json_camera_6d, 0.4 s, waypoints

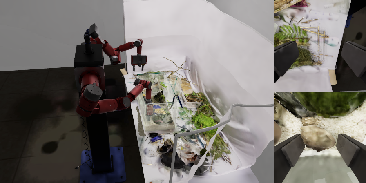R 82 201 1904, -2 91 42, 14 42 -90, 61. L 10 -213 2378, -5 93 37, -95 7 -30, 77. Camera 1308, 0 -83 -56
{"right": {"position": [0.082, 0.201, 1.904], "rotation": [0.990, -0.045, 0.134, 0.141, 0.416, -0.898], "gripper": 0.061}, "left": {"position": [0.010, -0.213, 2.378], "rotation": [0.298, 0.371, -0.880, -0.953, 0.065, -0.295], "gripper": 0.077}}

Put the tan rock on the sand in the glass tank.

{"right": {"position": [0.103, 0.084, 1.828], "rotation": [0.975, -0.222, 0.012, 0.118, 0.469, -0.875], "gripper": 0.059}, "left": {"position": [0.009, -0.213, 2.378], "rotation": [0.298, 0.371, -0.880, -0.953, 0.065, -0.296], "gripper": 0.078}}
